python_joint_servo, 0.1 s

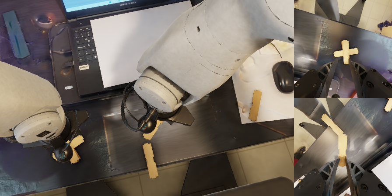R joints -144 99 115 -114 64 10 18, 290 -40 73, 0 -1 -100, 73 68 0, 20. L joints 146 74 -98 -120 -6 -3 -15, 293 197 54, 0 0 -100, -25 97 0, 35. Camera 102 39 817, 31 -7 -95, -23 -97 0
right.servo_j([-2.509, 1.723, 2.012, -1.994, 1.124, 0.171, 0.315])
right.gripper.move(0.020)
left.servo_j([2.551, 1.296, -1.712, -2.087, -0.103, -0.048, -0.269])
left.gripper.move(0.035)

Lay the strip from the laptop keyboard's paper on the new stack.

right.servo_j([-2.518, 1.734, 2.024, -2.022, 1.043, 0.161, 0.292])
right.gripper.move(0.014)
left.servo_j([2.562, 1.280, -1.695, -2.071, -0.104, -0.050, -0.261])
left.gripper.move(0.036)
